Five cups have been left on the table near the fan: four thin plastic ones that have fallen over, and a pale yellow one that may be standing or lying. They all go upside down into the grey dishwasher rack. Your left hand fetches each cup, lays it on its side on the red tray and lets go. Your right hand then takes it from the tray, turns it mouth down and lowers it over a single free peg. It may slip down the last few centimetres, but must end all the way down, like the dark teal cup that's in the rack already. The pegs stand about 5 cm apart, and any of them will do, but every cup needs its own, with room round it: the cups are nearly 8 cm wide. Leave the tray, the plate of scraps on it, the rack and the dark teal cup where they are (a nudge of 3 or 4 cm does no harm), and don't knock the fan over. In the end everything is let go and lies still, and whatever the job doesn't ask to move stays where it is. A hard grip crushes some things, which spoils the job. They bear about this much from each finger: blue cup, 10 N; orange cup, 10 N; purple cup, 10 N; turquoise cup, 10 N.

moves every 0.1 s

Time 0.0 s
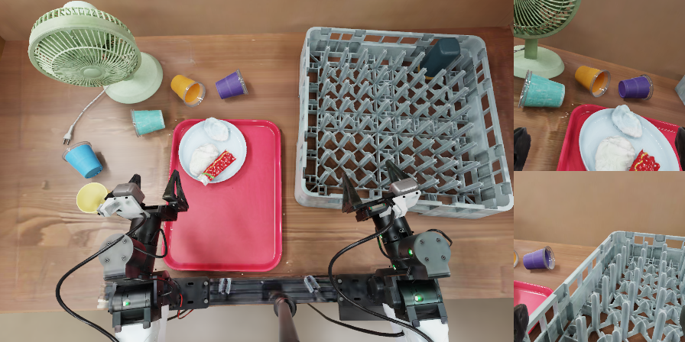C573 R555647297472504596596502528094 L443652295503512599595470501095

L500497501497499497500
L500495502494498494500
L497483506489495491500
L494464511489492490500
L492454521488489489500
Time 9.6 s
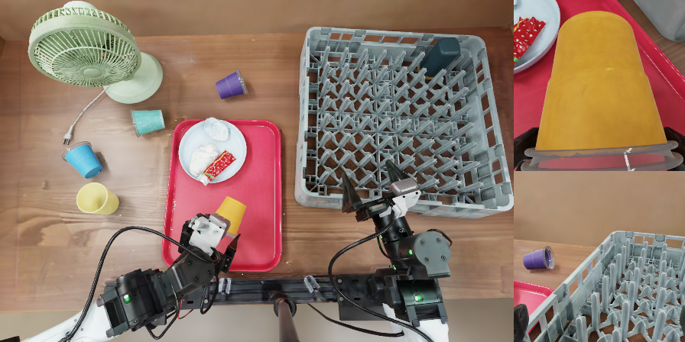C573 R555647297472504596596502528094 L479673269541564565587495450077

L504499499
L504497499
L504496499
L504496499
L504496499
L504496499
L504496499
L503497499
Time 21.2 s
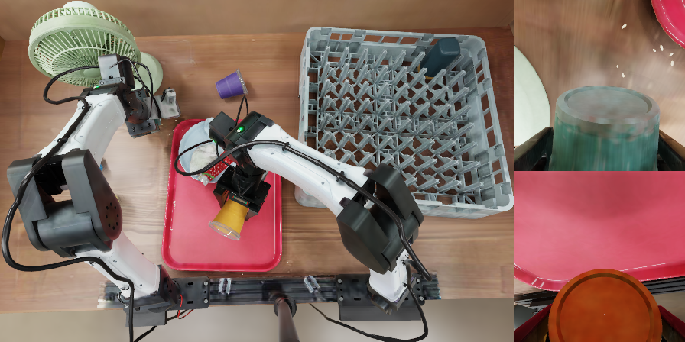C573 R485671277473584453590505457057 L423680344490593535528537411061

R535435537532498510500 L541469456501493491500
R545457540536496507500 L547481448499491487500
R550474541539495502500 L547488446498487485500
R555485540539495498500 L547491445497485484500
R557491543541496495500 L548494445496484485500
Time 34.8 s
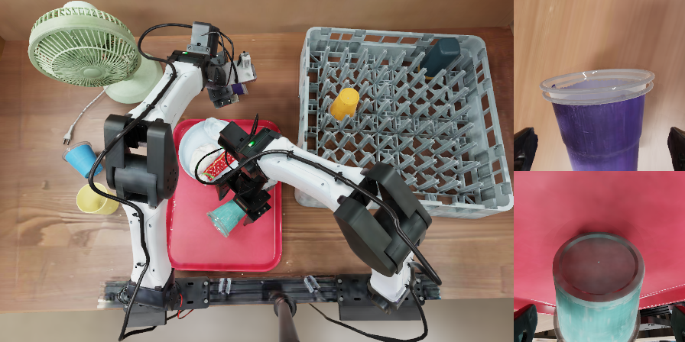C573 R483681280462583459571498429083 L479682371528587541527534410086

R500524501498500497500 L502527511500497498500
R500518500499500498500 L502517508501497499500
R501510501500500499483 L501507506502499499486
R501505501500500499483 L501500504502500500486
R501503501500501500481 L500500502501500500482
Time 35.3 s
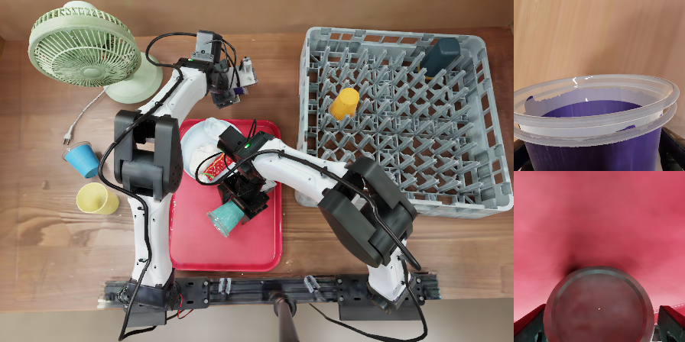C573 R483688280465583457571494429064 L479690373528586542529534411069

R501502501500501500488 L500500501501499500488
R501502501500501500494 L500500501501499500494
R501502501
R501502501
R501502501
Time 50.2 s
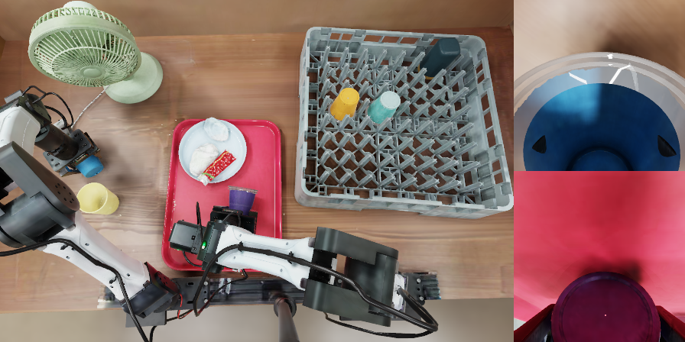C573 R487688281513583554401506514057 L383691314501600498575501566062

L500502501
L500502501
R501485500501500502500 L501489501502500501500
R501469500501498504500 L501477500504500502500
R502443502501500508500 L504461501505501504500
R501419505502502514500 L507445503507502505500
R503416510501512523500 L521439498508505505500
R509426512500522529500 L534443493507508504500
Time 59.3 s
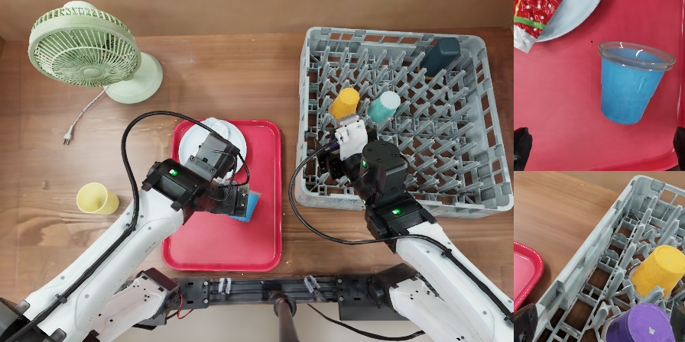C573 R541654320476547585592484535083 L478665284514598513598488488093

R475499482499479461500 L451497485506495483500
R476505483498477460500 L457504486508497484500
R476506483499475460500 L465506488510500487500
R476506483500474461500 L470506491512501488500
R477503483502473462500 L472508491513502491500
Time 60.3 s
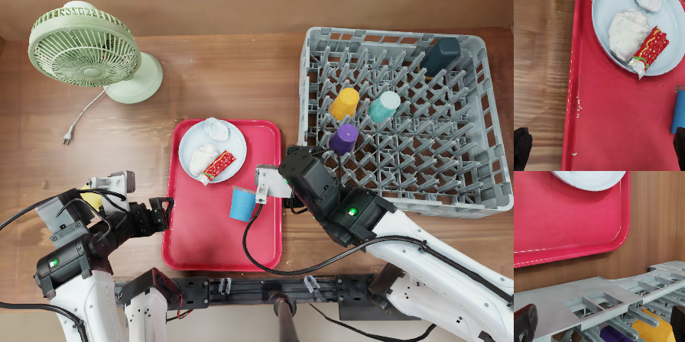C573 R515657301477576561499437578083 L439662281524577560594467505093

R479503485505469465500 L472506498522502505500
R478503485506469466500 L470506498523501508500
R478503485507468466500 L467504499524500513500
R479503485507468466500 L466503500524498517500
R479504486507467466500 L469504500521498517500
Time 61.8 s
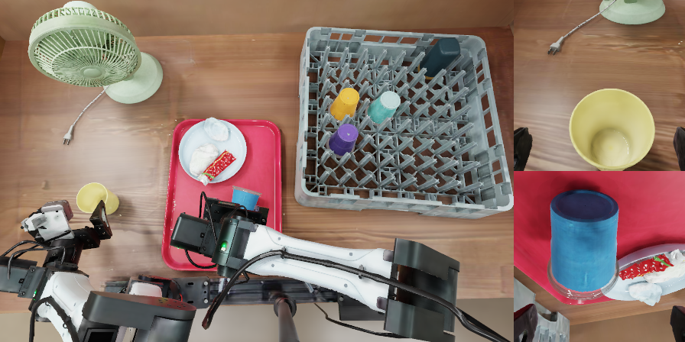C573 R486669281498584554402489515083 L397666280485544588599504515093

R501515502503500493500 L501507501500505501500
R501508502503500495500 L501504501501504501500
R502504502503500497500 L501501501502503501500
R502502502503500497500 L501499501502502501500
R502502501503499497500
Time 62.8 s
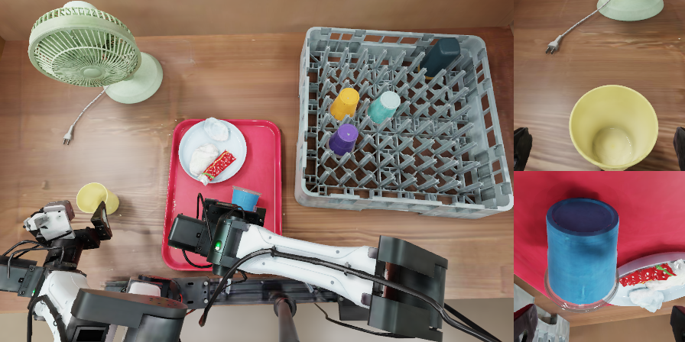C573 R485671281500584554402490515083 L397667281486545588599505513093

R504503501503499496500 L502501500
R504503501503499496500
R504503501503499496500
R504503501502499496500
R504504500501500497500
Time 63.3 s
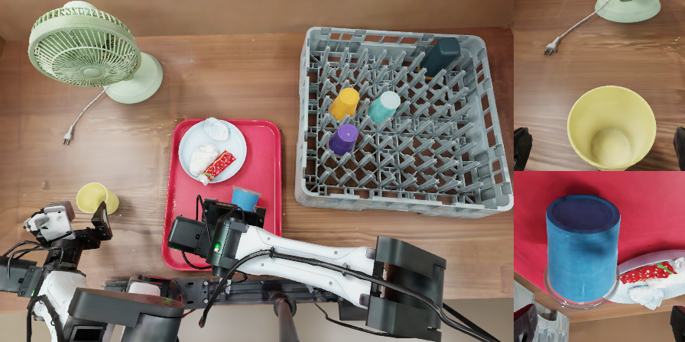C573 R485671281501583556401491514083 L397667281487544589599505512093

R504503500
R503503499
R503503499
R503503499
R503503499
R503503499
R503502499
R503502499
R502501499
R502501499
R502501500
R502506500500501499500 L502506505498502498500
R503512500499502498500 L503513510496503497500
R504522499498504496500 L504521516494505497500
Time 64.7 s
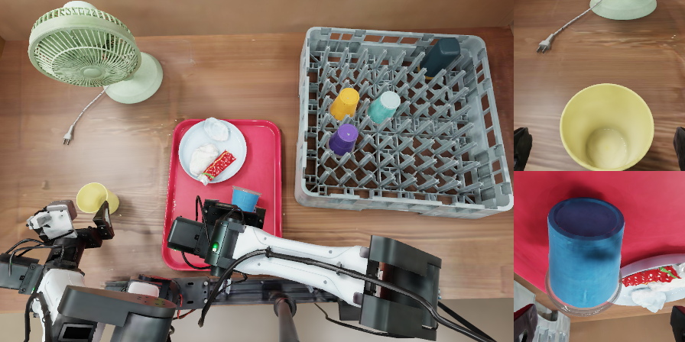C573 R486673281503583556401493515083 L398670282491545589600503509093

R505528499498506496500 L505527520493507497500
R505532498498508496500 L504532518493505496500
R505531499499509497500 L502533515493504496500
R504527499499507498500 L499528509494501496500
R503521499499506499500 L498524505495499496500
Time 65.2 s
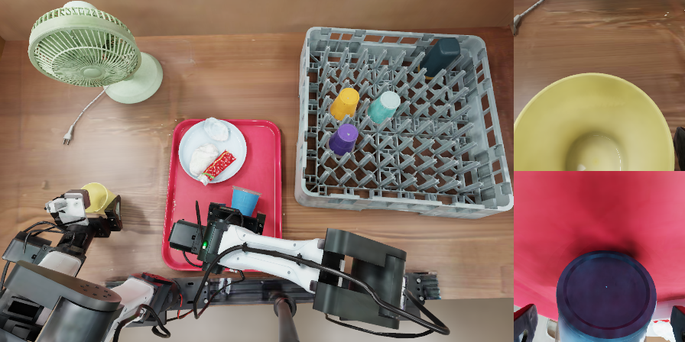C573 R488685281514583553403501523083 L399681289500550587600499500093

R502514499500504499500 L496515503497499498500
R502510499 L498511502497499498500
R500506500 L498505501499499500500
R499502500 L495500500
L497500499
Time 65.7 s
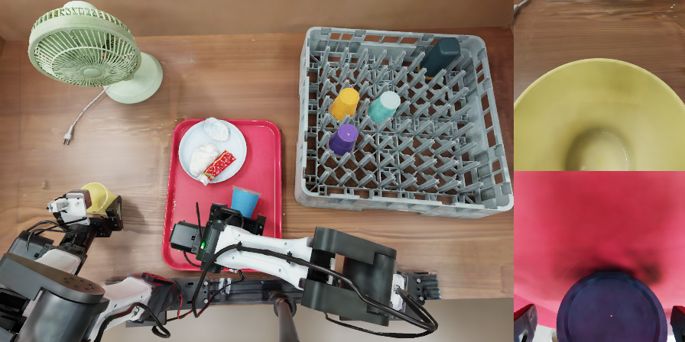C573 R489688281516583553403503525083 L398684289500551586600498501093

hold
hold
hold
hold
L498500501
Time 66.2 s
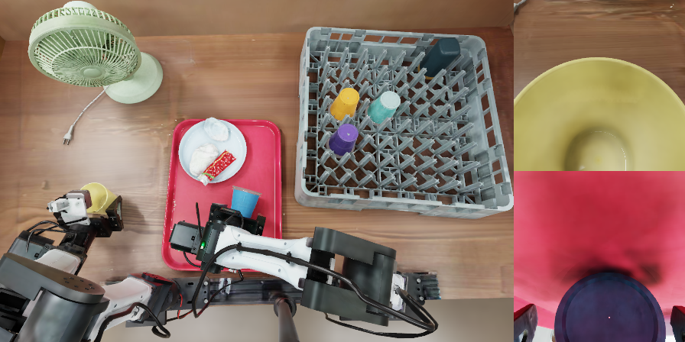C573 R488688281516583553403502525083 L398684289501551586600498501093

hold
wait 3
R501500500500500500472 L499501500500500500473
R501500500500500500472 L499501500500500500473
R501500500500500500486 L500501500500500500487
hold
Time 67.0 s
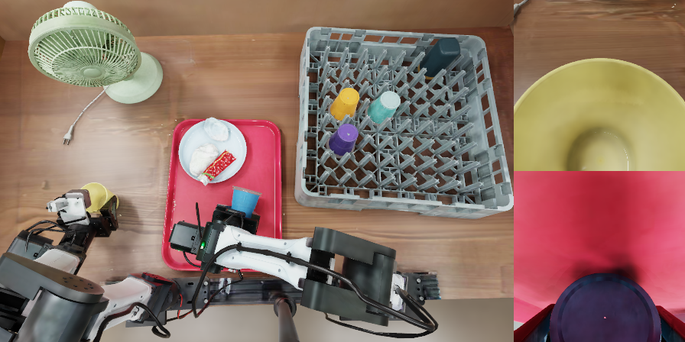C573 R488688281516583553403502526057 L398684289500551586600498501070

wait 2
R501485500500498501500 L500492500501499501506
R501469500501496503500 L501484500501498501500
R503443501501497506500 L502473500501497502500
R504421503502498509500 L502465501502496503500
R509417509501509518500 L505464502501497501500
R513421515500521527500 L510465503500499499500
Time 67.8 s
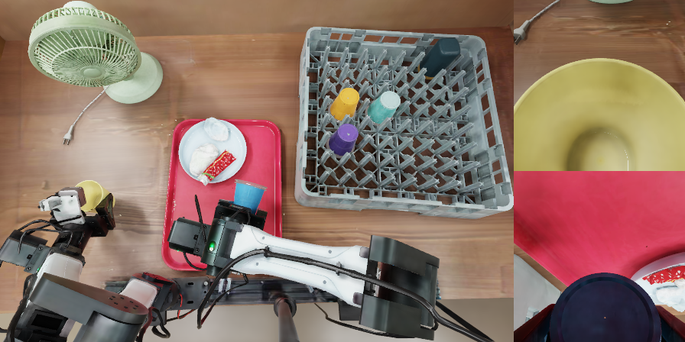C573 R492668281511583554404495527057 L400675288498552586600498504070

R526444515499529528500 L515469503499501497500
R533463512498533528500 L517472502498502497500
R532476510498534529500 L522477502495504495500
R533484509497534529500 L524480502494506495500
R532486510499535530500 L527484501491508494500
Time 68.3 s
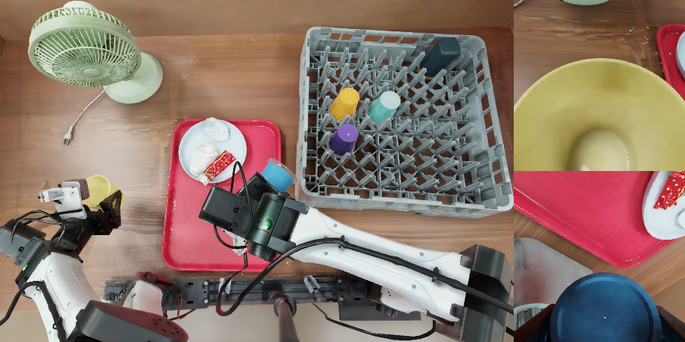C573 R503655287504585553426467558057 L409667288507557582599488500070

R532486511500534531500 L529486500489509493500
R534488511500534531500 L533491500484511492500
R535490511501534531500 L537495500481511491500
R535493511501533531500 L539499499478511492500
R535495511502532531500 L540502497475510494500
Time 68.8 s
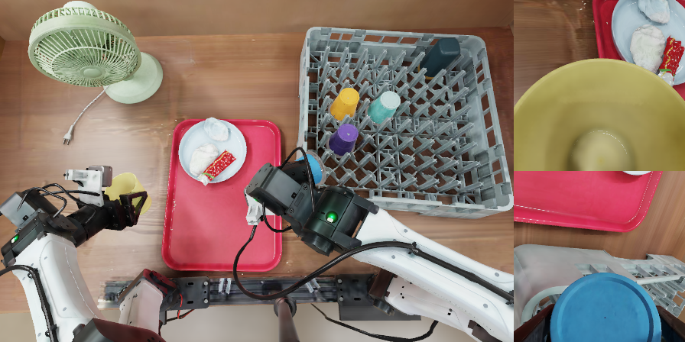C573 R517650294495581558480442579057 L429664287534573559593467486070

R536496512503531531500 L539502496474510498500
R536498512504531532500 L538502496474509501500
R537499512504530532500 L535502496475508504500
R537500512505530531500 L534502496476506506500
R536500512506528531500 L532502496477506510500
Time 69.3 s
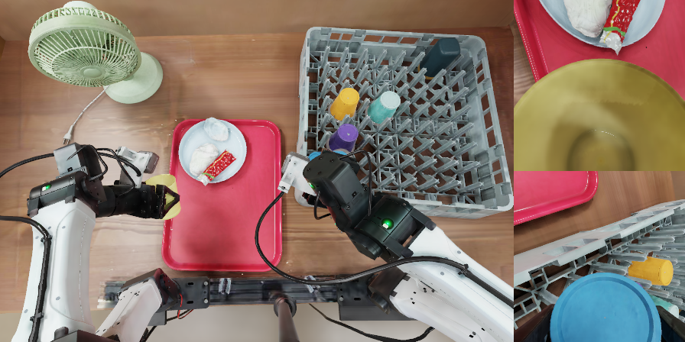C573 R533649301492571570536437568057 L447665286543588522590462478070

R536500513507528532500 L532502497478505512500
R537500513508527532500 L531502497480505515500
R536500513509526532500 L531502498482505517500
R537501513510524532500 L531501498485506519500
R537501513512523532500 L530501500487506520500
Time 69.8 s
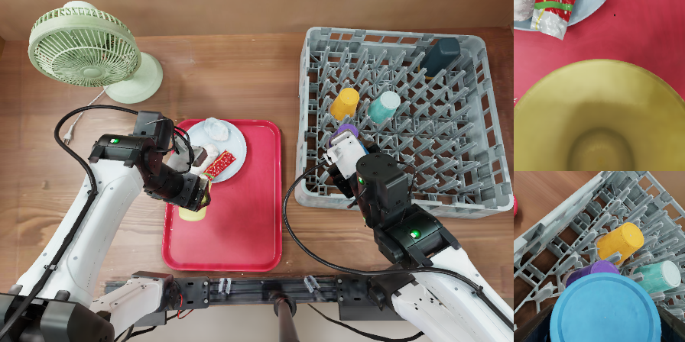C573 R548648308496556583577449538057 L463665285529595494591470470070

R538501513513522531500 L529501500490506521500
R537502513514521531500 L528501501492506522500
R537506514513519529500 L528502501495506521500
R537511515512517527500 L529503503498506520500
R536510514510513524500 L527505502499504516500
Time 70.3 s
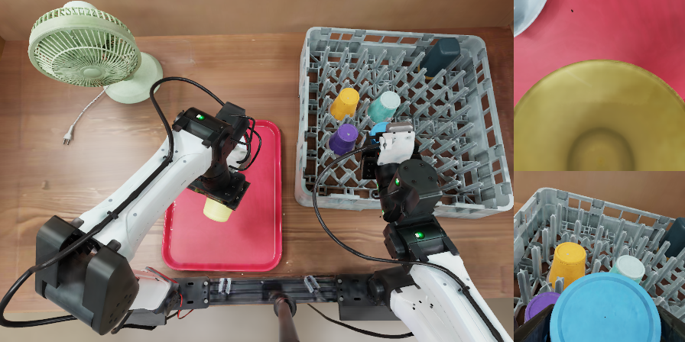C573 R568647317510532594598480496057 L480666284502598478589489457070

R535511513508509520500 L525506502500502514500
R533506514507505516500 L519509501499500512500
R531504515506502513500 L515512501499499510500
R521506512501498509500 L507513501498499508500
R512508509497496507500 L502513502498499507500
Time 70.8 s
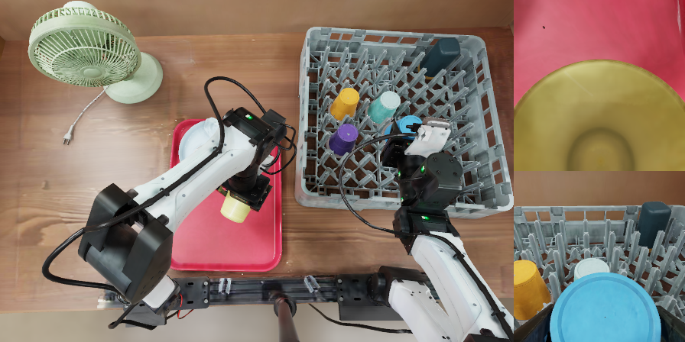C573 R583652323518530594598497482057 L488671284490596474589497454070

R500501508499495504500 L500510504499499504500
R495493509502496503500 L499508505499498502500
R495486509504496502500 L499505504
R497483508505497501500 L499503503
R497482508505497501500 L499501503
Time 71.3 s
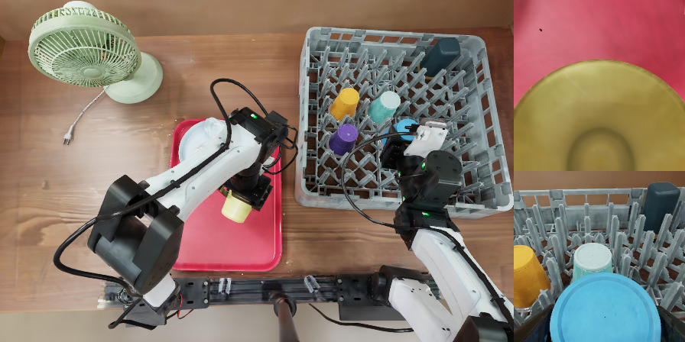C573 R583656323516534593599498484057 L488673284488595472589498455070

R497482507505497501500 L499501502
R497482507505497501500 L499501502
R497482507505497501500 L499501502
R498482507505498501500 L499501502
R498482507505498500500 L499501502
R498485505504498500500 L499501502
R498488504503498500500 L499501502
R498488504503498500500 L499500502
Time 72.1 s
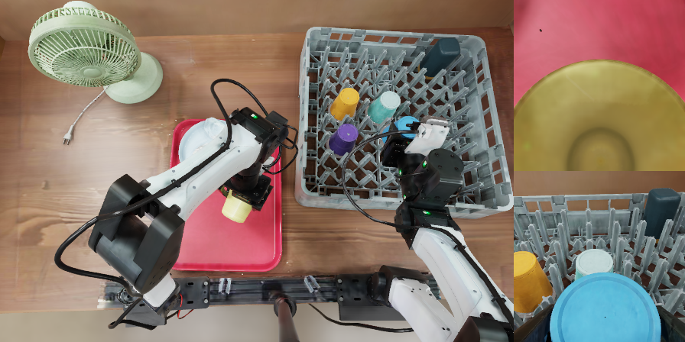C573 R583655324515533593599499484057 L488673284488595472589498455070

R498488504503498500500
R498489504503498500500
R498489504503498500500
R499491503503499500500
R499492502
R499492502
R499493502
R499493502
R499493502
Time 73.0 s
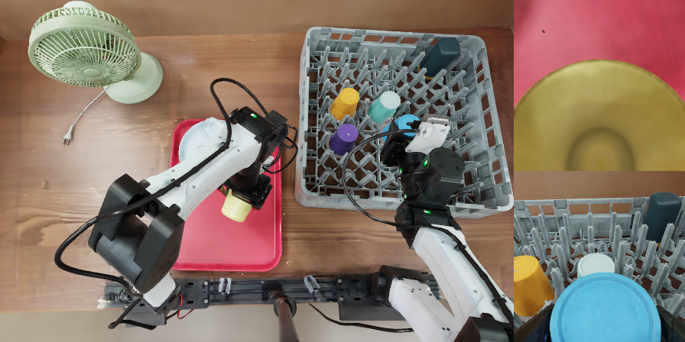C573 R583654325514532594599499485057 L488673285488595472589498455070

R499493502
R499493502
R499494502
R499494501
R499496501
R499497501
R499497500
R498501501499499501500
R496505501497499501500
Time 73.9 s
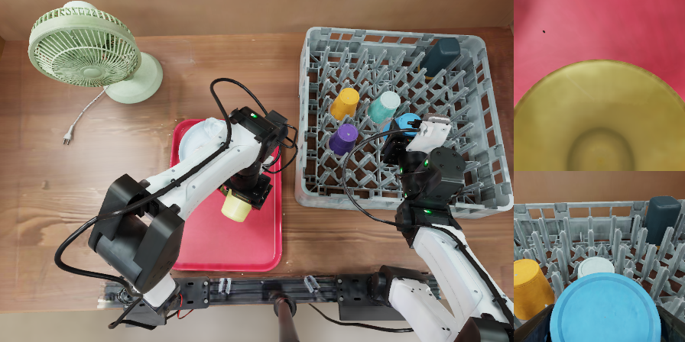C573 R583653325514531594599499485057 L488673285488595472589499455070

R496505502
R496504502
R498504502
R499503501
R499504500
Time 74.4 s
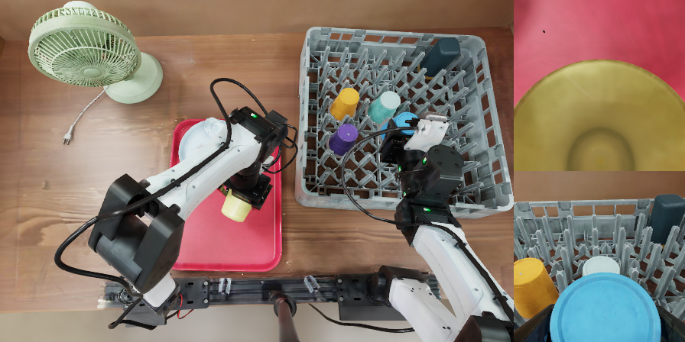C573 R581653326513532594599500487057 L488673285488595472589499455070

R500503500
R500503500
R500503500
R500503500
R500503500
R500503500
R500503500
R500503500
R500502500
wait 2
R502505501 L500504501499501501500
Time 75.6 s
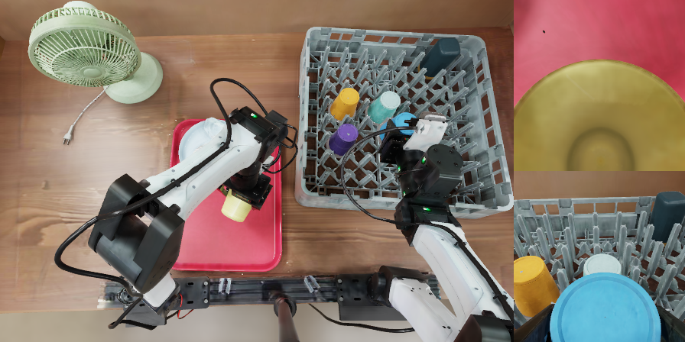C573 R581654326513533593599500487057 L488673285488595472589499455070

R504509501498501500500 L499508501
R504516502496501501500 L499515501497501503500
R504521502494501501500 L498519500495501504500
R504524503494501501500 L498523499494501505500
R504524503494501501500 L498524500495502504500
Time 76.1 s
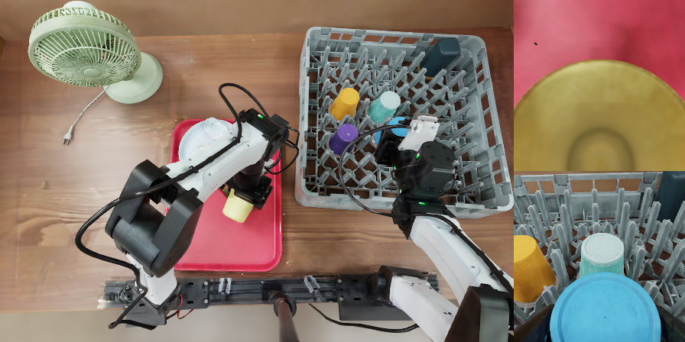C573 R581662327512541590599500487057 L488681285484593467590500455070

R504521502495501501500 L499520499496502503500
R504519501495501500500 L498517498496502503500
R503512500497501500500 L498513498496502502500
R503509500 L498510498497502501500
R502503500 L499505498
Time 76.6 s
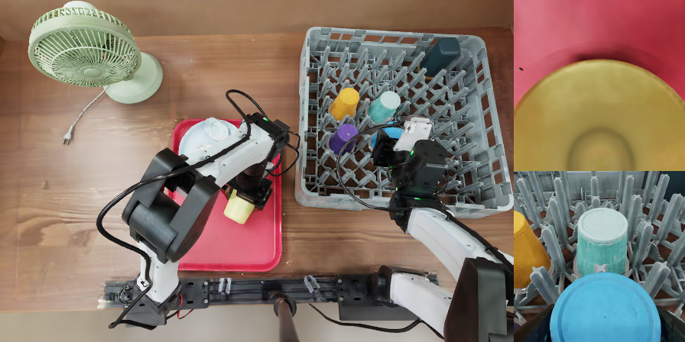C573 R581669327512546588599500487057 L488687285481591463589501455070

R501502500499500500500 L500501498
R501502499499500500511 L500500497499501499524
R501501499500500500511 L500501498499501499524
R501500499500500500506 L500501497499501500513
L500500497
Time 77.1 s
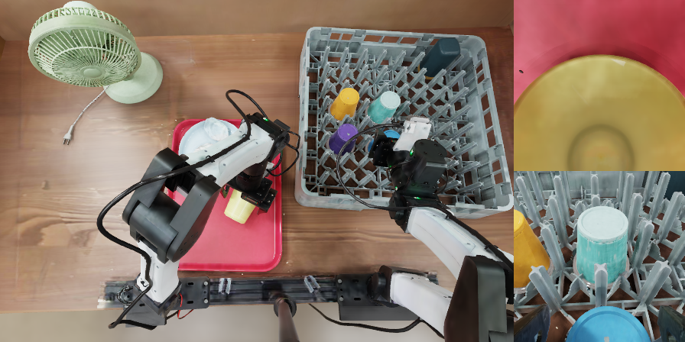C573 R581669327512547588599500487067 L488687285481591463589501455093

L500500497
L500500497
L500489497501501498500
L500477497503501497500
L499461497506500495500
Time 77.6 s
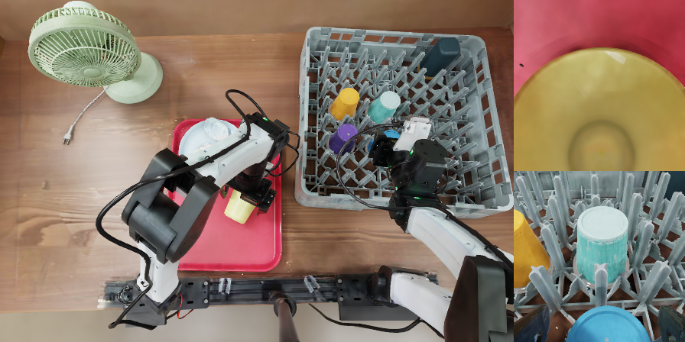C573 R581669327512547588599500487067 L487685285480591463589501455093

L501446499509499493500
R500500499500500500524 L497443501515497490500
R500500499500500500524 L492448501520494488500
R500500499500500500511 L483456503522492489500
L475464505521491492500
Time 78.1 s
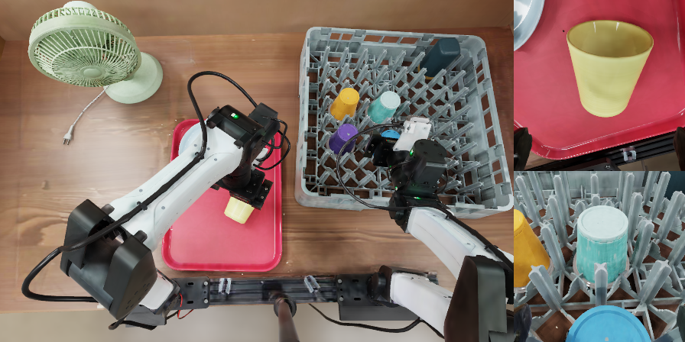C573 R581669327512547587599500487090 L485664287496599485592498460093

L469476510520492494500
L465485512520494495500
L464492511519495497500
L464495510518496498500
L467499508516497499500
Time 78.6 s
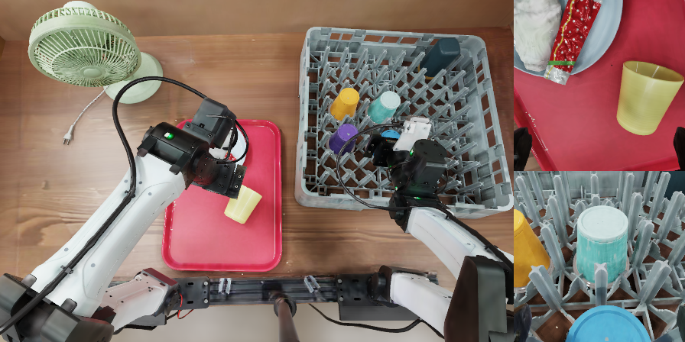C573 R581669327512547587599500487090 L474657295506599516596498472093

L469500507514497500500
L473501505511498501500
L474501505509499502500
L480501504506501501500
L486500503503502500500
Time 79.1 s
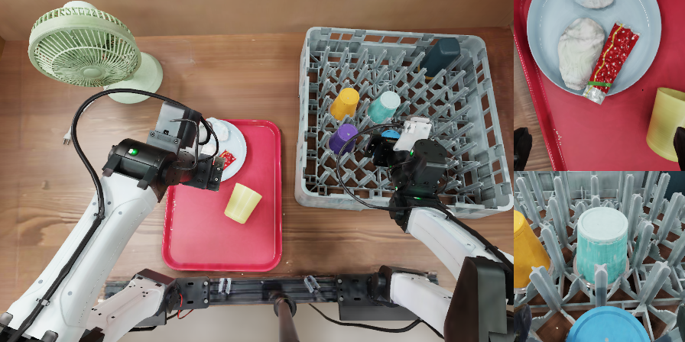C573 R581669327512547588599500487090 L464656301506595531598501478093

L492500503502503500500
L496499504501503500500
L499500503501504500500
L500500501500503499500
R500483499505500499500 L501498501501503499500
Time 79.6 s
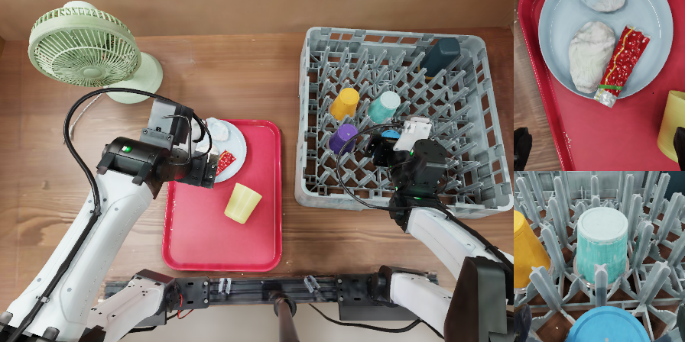C573 R581668327512546588599500487090 L461656302505595531598502478093

R500465498510500498500 L502498501501503499500
R495448496512499497500 L503498500501503499500
R489443493510498496500 L503498500
R469453487502492490500 L503498500
R450459483497487484500 L503498500
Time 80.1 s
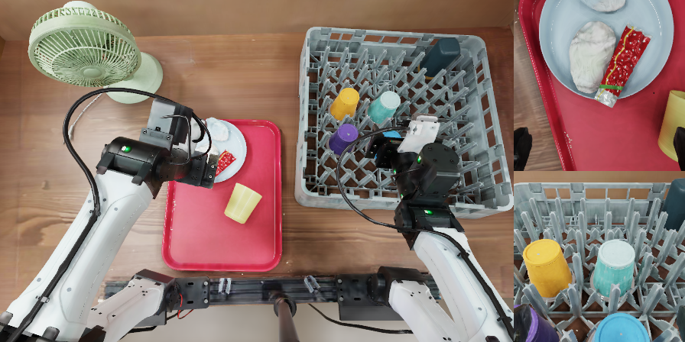C573 R574653322507542591600497494090 L461656302505595531597502477093

R446473480491481476500 L503498500
R451482481489478470500 L503498500
R457491484487475467500 L502498500
R457497486486472465500 L502498500
R458497487489470464500 L501498500
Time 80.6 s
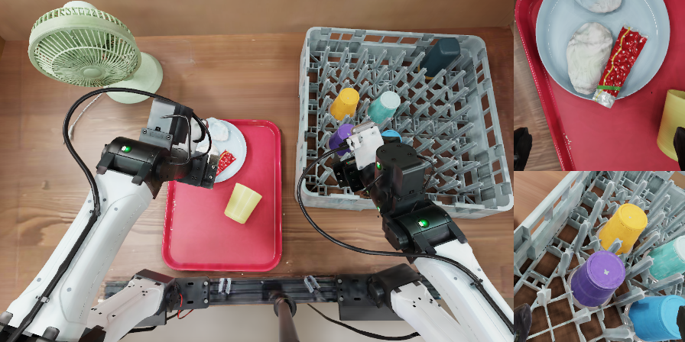C573 R551652310492563577587467536090 L462656302506595531597501476093

R457496488491468465500
R474495495496478475500
R489491503502489485500
R499490506504497492500
R499492505503499495500
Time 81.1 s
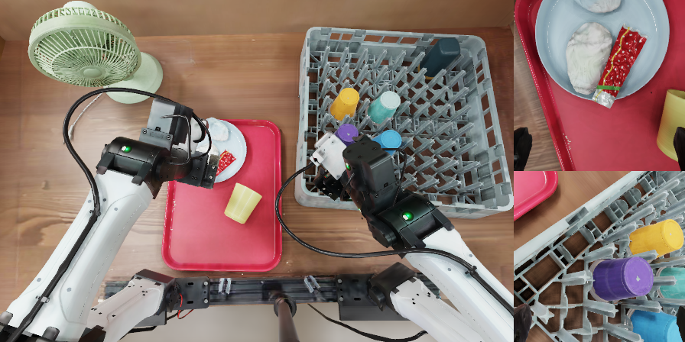C573 R543654307491571570566452557090 L462656302507595531597501475093

R499492505502499497500
R499493505502499497500
R498493505502500498500
R498492506
R499492506
